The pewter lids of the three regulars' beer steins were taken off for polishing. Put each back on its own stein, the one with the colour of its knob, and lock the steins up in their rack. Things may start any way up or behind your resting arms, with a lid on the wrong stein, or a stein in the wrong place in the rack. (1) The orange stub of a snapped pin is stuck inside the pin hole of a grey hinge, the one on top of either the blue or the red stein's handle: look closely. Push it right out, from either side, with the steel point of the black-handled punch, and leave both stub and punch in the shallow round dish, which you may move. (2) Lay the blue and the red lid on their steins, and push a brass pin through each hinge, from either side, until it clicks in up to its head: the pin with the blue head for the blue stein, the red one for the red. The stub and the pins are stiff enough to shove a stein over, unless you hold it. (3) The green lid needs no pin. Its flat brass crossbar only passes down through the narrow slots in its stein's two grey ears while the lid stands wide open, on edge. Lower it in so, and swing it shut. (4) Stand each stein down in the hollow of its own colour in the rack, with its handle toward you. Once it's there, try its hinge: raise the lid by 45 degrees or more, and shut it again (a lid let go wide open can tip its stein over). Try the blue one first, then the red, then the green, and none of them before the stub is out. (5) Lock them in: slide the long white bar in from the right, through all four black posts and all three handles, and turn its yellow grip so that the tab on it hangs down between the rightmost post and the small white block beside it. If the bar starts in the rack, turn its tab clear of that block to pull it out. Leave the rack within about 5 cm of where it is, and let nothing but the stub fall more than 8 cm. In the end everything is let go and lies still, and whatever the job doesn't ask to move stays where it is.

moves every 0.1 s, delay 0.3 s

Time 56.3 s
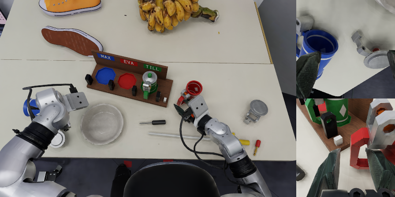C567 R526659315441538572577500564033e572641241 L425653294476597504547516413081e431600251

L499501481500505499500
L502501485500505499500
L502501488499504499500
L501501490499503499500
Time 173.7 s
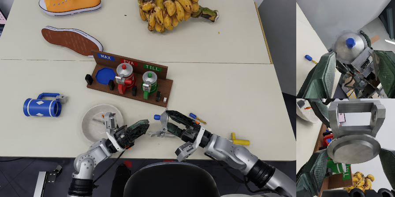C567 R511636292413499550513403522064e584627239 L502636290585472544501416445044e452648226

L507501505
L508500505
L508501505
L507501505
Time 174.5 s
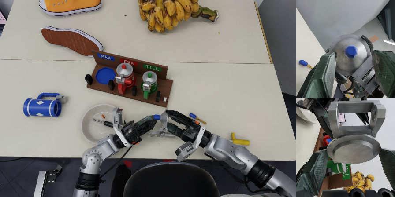C567 R511636292413499550513403522064e584627239 L506634292585471543499416445044e454649229

L501502501500500502471
L501501500500500501486
L501501500500500501486
L501501500500500501486
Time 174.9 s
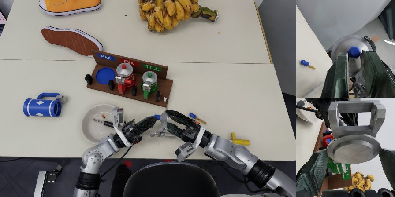C567 R511636292413499549513403522064e584626239 L506635292585472544500416446015e455649230

hold
hold
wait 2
R500500500500500500518
R500500501500500500518
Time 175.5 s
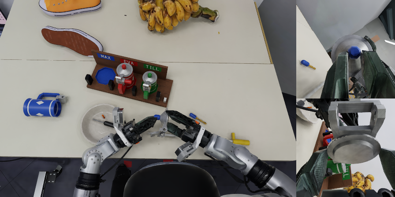C567 R511636292413499550513403522064e584626239 L506635293585472544501416446015e455649230

R506499497500500500515
R512500493 L499497501
R514499492 L499498501
R508497495 L499498501
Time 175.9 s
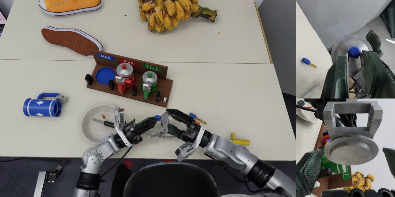C567 R511636292413500549513403522081e585626239 L507636292586474544501416446015e455649230

R506497496 L499498501
R507499496
R508500496
R508499496
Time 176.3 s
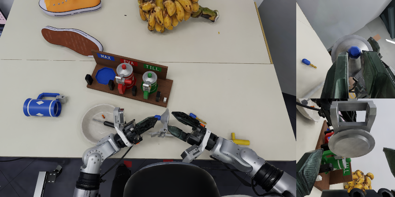C567 R515636290413499549513403522081e586622237 L507635292586473544501416446015e455649230

R508500496
R508500496
R506500498
R503500499
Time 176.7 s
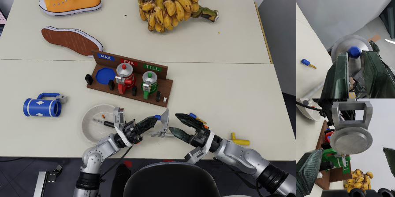C567 R518636288413499549513403522081e587620235 L507635292586473544501416446015e455649230

hold
hold
hold
hold
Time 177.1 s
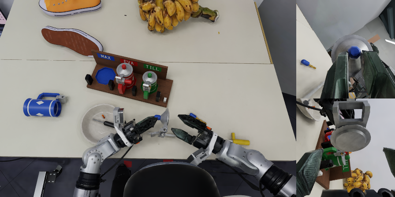C567 R519636288413499549513403522081e588618235 L507635293586473544501416446015e454649230

R505494512493504498460 L498504501504503507490
R508487525487509496460 L496507502507506513490
R510481533482512497471 L495512502509507519490
R510481533481513497491 L494515502509507519490
R512485532481514497500 L494515502509507520490
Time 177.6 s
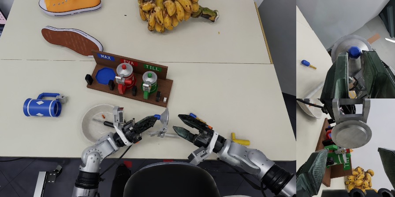C567 R520635292415506553510404527047e588616236 L506635293589476540504419442015e452648232

R512487530481514496500 L494516502509508520490
R512492527480513495500 L494516502509508520490
R512495524480513494500 L493516503509507520490
R512502520479512493500 L493516504509507520490
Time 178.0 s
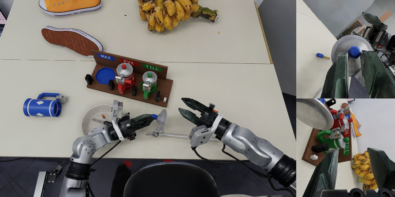C567 R523628303425523562511412545039e589609241 L504638294595493529515428432015e447643238

R512507516478512492500 L492515504509507520490
R512512513478512491500 L491516504509506520490
R514515511478512491500 L491516504510506520490
R514518508478512490500 L491515505510506520490
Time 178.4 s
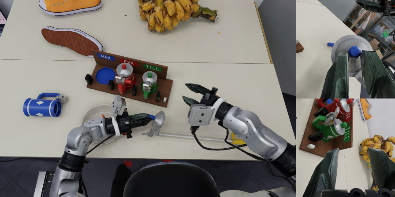C567 R525626311436543564510422562039e587607248 L503642294597512519522440423015e443638244

R513519507479512490500 L490514506511507521490
R513520505479511489500 L489513506511506521490
R513521503479511489500 L489514506511506520490
R513519503481512489500 L490513506511506520490
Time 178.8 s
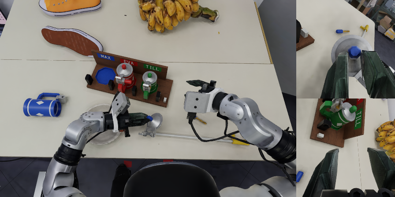C567 R528630313450565557509438578039e583606257 L501646294594532512526455415015e440633248

R512519503482512489500 L489513507511506520490
R512518502482512488500 L489512508512506520490
R513517501483513488500 L488512508512506521490
R512517500484514488500 L488512508512506521490
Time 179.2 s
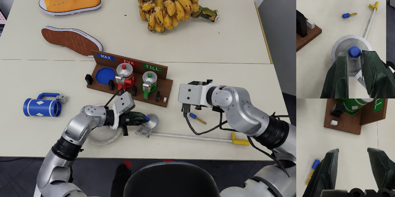C567 R530638313465583543511458590039e578604265 L499650295586551508526471408015e439628252

R511517499484514489500 L487512509512506521490
R510515498485515489500 L488517509511505518490
R510514498486515489500 L488520509510504516490
R509514496487516488500 L491520508507502510490
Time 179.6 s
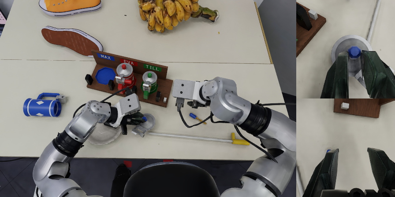C567 R533645312483595527519477595039e570602272 L496654296573568507521487403015e439625256

R509513496488517488500 L493518509506500506490
R508512496489516489500 L495510510505498503490
R508509498491514490500 L494504509504498502490
R506506499494511492500 L495500509504498502490
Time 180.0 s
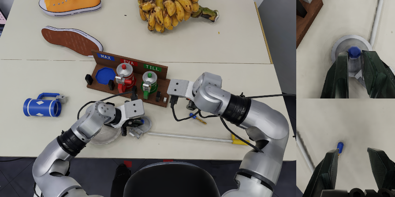C567 R535652309499600509532491594039e563602277 L495661296564577506517494402015e439624257

R504501502498507495500 L495500508503498502490
R503499502498506496500 L494500508503497502526
R501499502498506496500 L494500508503497502526
R501501501497507495500 L495500507502498501520
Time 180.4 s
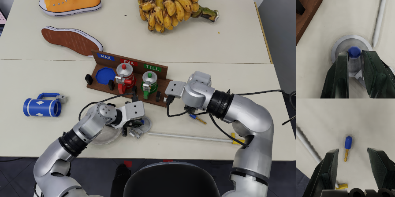C567 R537656307510600498544498590039e556602279 L495662296564577507516495401015e439624256

R501502500497507495500 L497499505
R502501501497507495500 L498498504
R501498503499504497500 L500498502
R501496504501502498500
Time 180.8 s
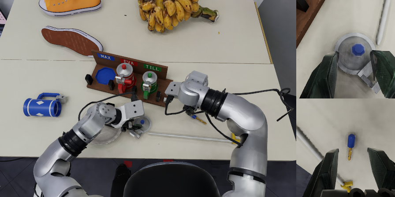C567 R537658305514599491549501587039e554603280 L493663297562578509519497402039e439624256

R499495505
R499494505
R499494505
R498494505
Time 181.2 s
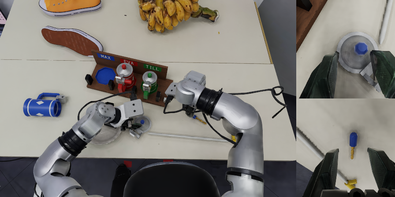C567 R538659305516598488553502585039e552603281 L493662298562578510519497402039e439624256

R499496504
R500498503
R500498502
hold
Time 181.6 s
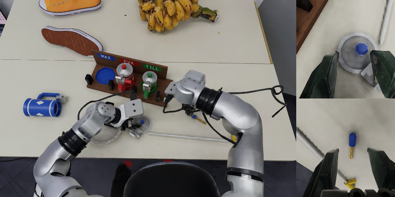C567 R538658306516598489553501585039e551603281 L493662298562577510519497402039e439624257

hold
hold
hold
R503510499 L491490499
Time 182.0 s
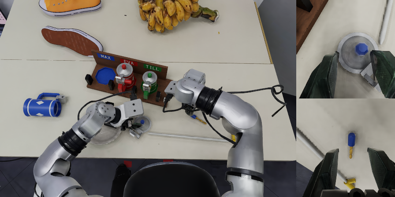C567 R538658306516598489553501585039e551603281 L493662298562577510519497402039e439624256

R505520498500501500500 L481479498501500501500
R505523498 L473474503505500503540
R504519499 L473475507507500504540
R503515500 L474480511508500505528
R502513499 L472482513509500506509
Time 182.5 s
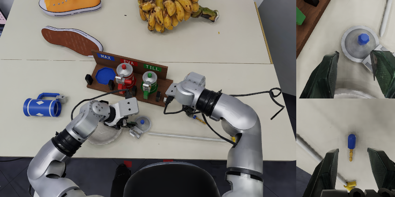C567 R539663305517598488554501584039e552606281 L487657299560579513520501402054e436620255

R501512499 L468483515510499508500
R501512499 L464483517511498510500
R501508499 L476488512507499507500
R501504500 L474491510506500509500
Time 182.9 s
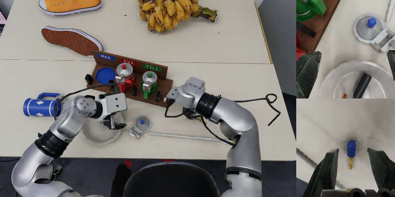C567 R540668305517598489554500584039e553610280 L476650302553582521519512403081e433614252

R500502499 L467491510506500512500
R501502499 L465493510505499513500
R500502499500501500461 L464496508504500515500
R500502499500501500461 L460497507503500518500
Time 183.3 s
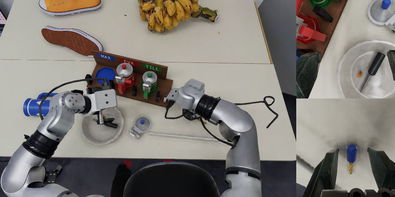C567 R540670305517598489554500584039e553612280 L467646306544585528517523404081e431610250

R500502498499501500477e499495501 L468499504502500515500
R500502497499500500488e499495501 L468501503501500516500
R499502496498500501488 L463502503500500519500
R499501497498500501488 L455503503500499522500
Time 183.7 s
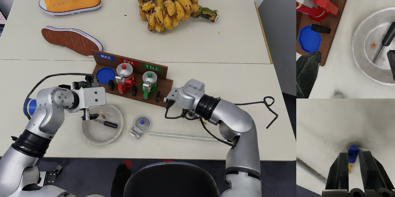C567 R541670306517598491554498584013e553611280 L455644308528590532510530405081e431606249

R500501497 L453505502498499523500
R500501497 L452507501497498523500
R500501498 L452508501496498524500
L453512499494497523500
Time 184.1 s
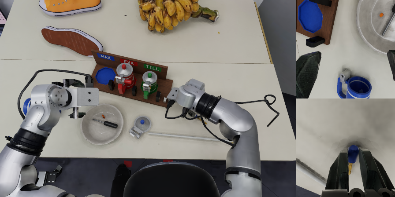C567 R541670305517598491554499584013e552610280 L443644309507595532502532405081e431605250

L453514499493497522500
L467511498495497515500
L469510497494497514500
L470510497494496513500
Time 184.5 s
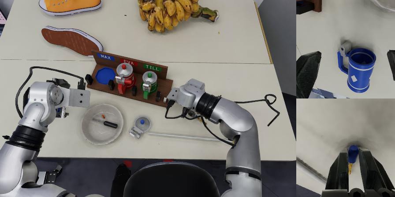C567 R541670305517598490554499584013e552610280 L430646310484595527496527404081e431604251

L469511498494496514500
L478507497496497509500
Re498494501 L481506497497497508500
Re498493501 L482505498497497507500
